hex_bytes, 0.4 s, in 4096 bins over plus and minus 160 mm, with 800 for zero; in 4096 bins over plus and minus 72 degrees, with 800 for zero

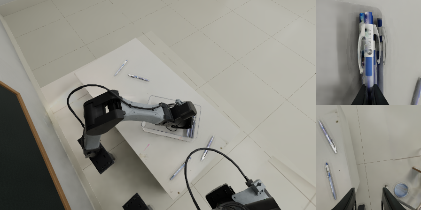R 204 531 -42, 40 89 22, 50 -2 -87, 28. L 155 774 270, 54 83 13, 83 -51 -21, 7. Camera 809, 0 90 44, 100 0 0

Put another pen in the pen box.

800800800800800800B5D7FA7F680B8088087FEF8F
